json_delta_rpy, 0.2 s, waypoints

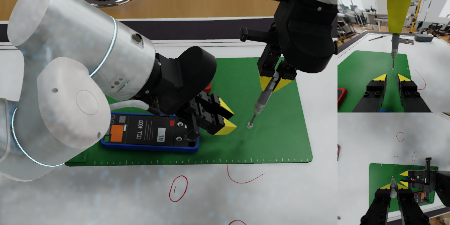R 711 -138 136, 0 23 -97, -5 97 23, 14. L 716 -79 60, 7 -75 -66, -100 -10 0, 24. Camera -4 29 846, 68 -1 -73, -2 -100 0

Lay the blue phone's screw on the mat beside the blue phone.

{"right": {"position": {"x": -1.4, "y": -9.0, "z": -11.9}, "rotation": {"roll": 0.5, "pitch": 1.6, "yaw": -4.7}, "grip": 0.00}, "left": {"position": {"x": -2.0, "y": -30.9, "z": -11.9}, "rotation": {"roll": 0.4, "pitch": 0.1, "yaw": -0.5}, "grip": 0.27}}
